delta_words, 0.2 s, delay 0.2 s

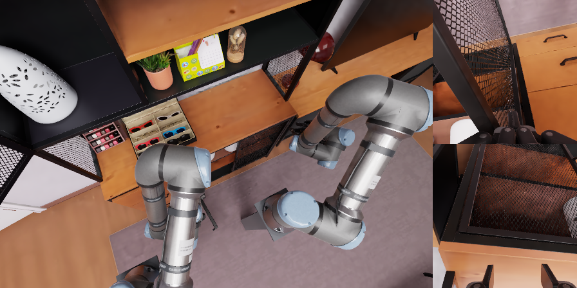R 440 1054 549, -43 72 54, -79 0 -62, 52. L -126 1166 187, -9 92 39, -97 0 -24, 0. Camera 644, 0 92 39, 100 0 0

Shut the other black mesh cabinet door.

R right 0 open 1 L right 30 away 18 tipaway 3 tipleft 1
